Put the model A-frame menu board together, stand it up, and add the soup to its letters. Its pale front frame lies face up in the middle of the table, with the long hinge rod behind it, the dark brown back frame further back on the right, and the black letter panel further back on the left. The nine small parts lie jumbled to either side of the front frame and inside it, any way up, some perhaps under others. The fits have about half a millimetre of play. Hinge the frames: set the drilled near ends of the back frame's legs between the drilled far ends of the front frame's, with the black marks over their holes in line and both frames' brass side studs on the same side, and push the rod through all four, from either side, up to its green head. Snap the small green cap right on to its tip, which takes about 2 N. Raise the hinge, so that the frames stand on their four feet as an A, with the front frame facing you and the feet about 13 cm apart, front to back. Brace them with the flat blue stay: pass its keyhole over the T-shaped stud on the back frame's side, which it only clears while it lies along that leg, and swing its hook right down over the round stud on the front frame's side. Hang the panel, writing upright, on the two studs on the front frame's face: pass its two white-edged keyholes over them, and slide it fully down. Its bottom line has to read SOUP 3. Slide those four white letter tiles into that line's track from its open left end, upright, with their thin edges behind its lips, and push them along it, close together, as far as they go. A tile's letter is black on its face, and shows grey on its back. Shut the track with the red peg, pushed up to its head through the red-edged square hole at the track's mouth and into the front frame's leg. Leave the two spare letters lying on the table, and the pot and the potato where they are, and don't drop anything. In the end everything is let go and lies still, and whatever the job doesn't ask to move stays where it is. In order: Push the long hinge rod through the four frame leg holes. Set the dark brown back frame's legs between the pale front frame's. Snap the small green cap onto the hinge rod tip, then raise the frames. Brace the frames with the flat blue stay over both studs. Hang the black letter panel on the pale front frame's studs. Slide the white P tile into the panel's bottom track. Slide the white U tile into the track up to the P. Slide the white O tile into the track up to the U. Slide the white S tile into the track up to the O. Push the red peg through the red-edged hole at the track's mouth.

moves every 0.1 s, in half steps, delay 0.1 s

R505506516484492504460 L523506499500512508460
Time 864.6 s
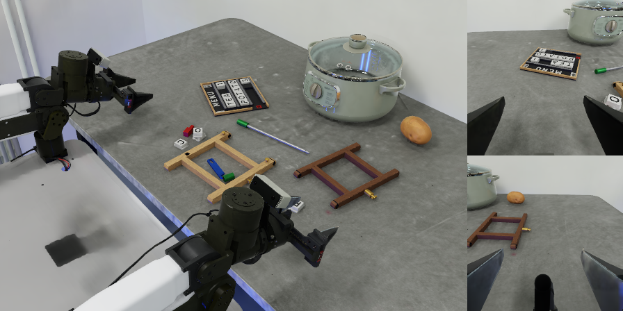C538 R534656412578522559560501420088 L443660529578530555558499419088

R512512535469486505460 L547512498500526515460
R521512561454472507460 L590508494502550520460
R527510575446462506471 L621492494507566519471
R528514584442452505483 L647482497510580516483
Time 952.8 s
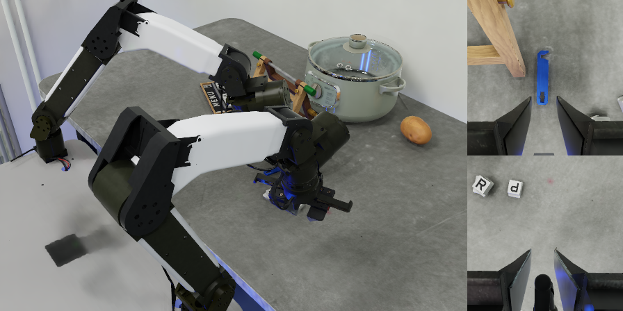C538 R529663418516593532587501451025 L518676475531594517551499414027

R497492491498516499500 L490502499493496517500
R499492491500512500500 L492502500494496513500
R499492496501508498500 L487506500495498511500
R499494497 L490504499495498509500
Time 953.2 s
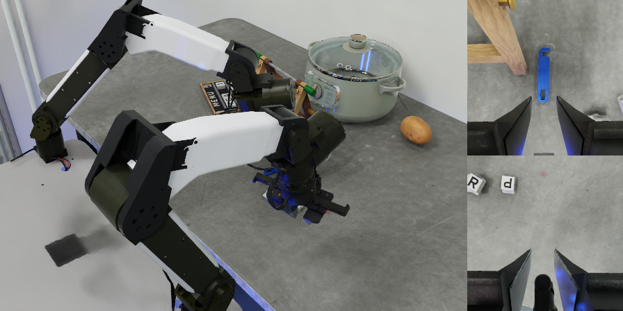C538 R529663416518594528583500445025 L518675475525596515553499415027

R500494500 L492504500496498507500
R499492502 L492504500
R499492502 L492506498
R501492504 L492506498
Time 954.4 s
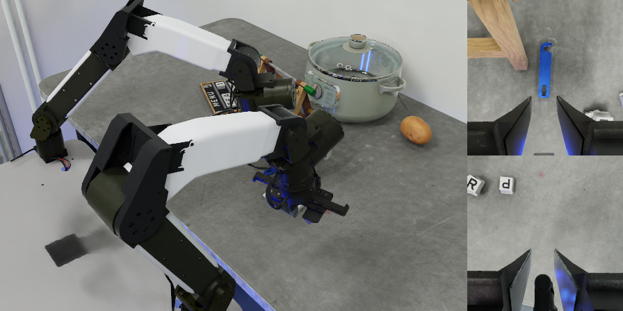C538 R529662415520594528582500443025 L517675475522597513554499416027

hold
L507514504506506494500
L512524508509510486500
L517516507509512484500
L521502507506508487500
L518500503505504491500
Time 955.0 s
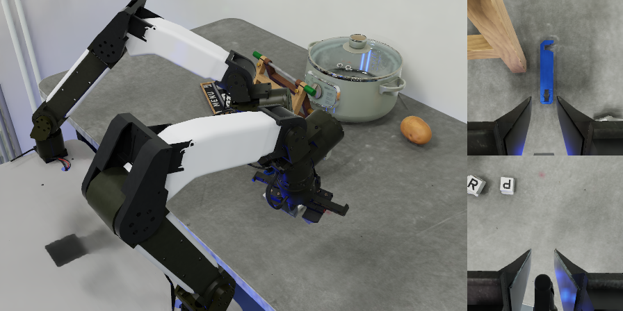C538 R529662416519594528582500443025 L518681476526596515550500413027

L511508505504502495500
L508512507
L506508506
L505508506
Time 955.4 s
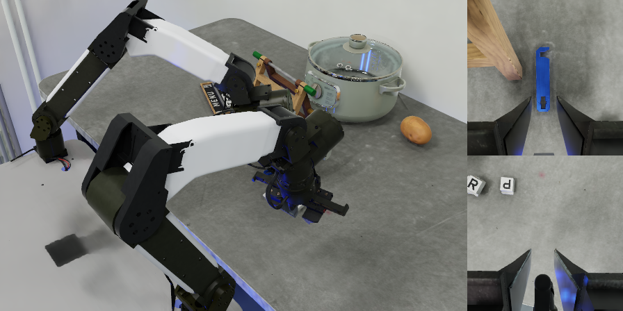C538 R529662416519594528582500443025 L519682476528595515549499413027

L505510506
L505510506
L505506506
L505502504
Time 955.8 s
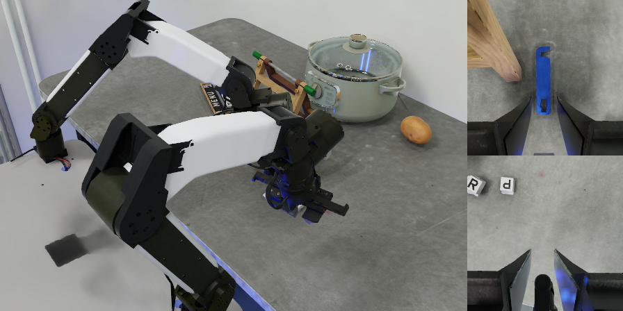C538 R529662416519594528582500443025 L519684476528595515549499413027

L505502504503500499479
L503500503503500499479
L503500503501502498488
L503500503501502498492
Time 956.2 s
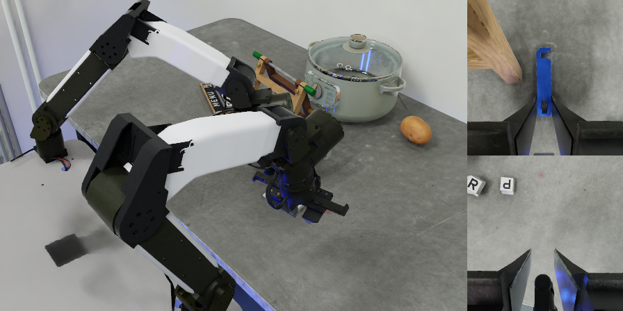C538 R529662416519594528582500443025 L520684477529594516549500413015

L501500503501502498492
L501500503501500498492
hold
hold
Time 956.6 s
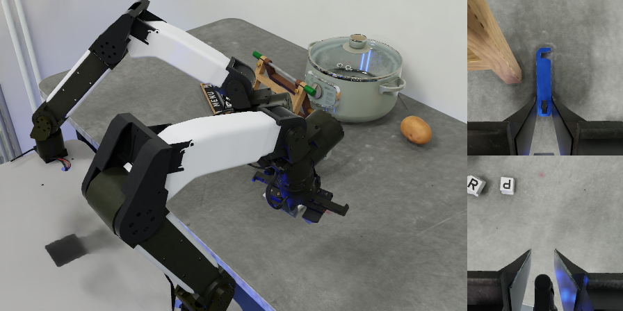C538 R529662416519594528582500443025 L520684477529594516548499412015

hold
hold
R486496517511484505500 L499476502
R475490534522466509500 L497450501
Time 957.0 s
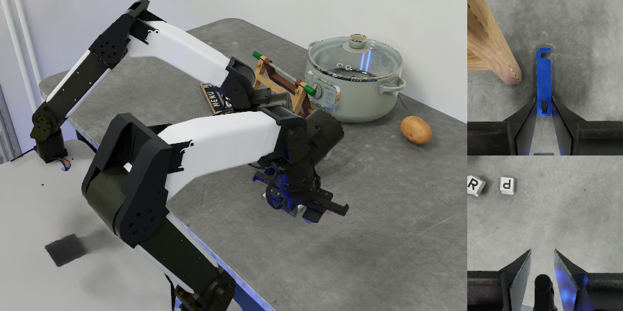C538 R528662416519594529583501444025 L520684477530594516548499412015

R459482557538446512500 L484440505497510497490
R452476569549434511500 L473438506493520489490
R448476574558430510500 L448446511484544476490
R446474573561430506500 L430450516479562466490
